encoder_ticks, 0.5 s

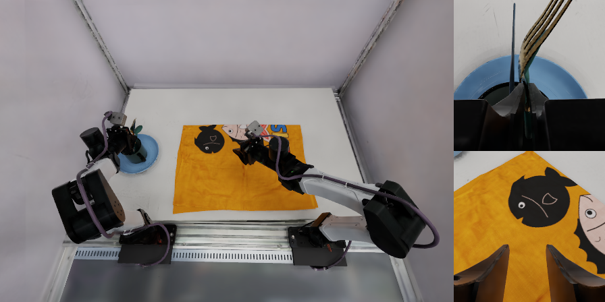R joints 43 75 34 27 -8 -2, 287 -18 173, 62 74 -24, 77 -64 0, 34. L joints 29 80 34 19 36 16, 360 407 119, 90 -16 -40, -17 -98 0, 6. Camera -111 15 850, 49 1 -87, 2 -100 0
2535,2905,2438,2358,1962,2025,34,2384,2956,2432,2263,2459,2234,6

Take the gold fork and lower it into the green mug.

2535,2905,2438,2358,1962,2025,34,2390,2957,2430,2268,2490,2233,0
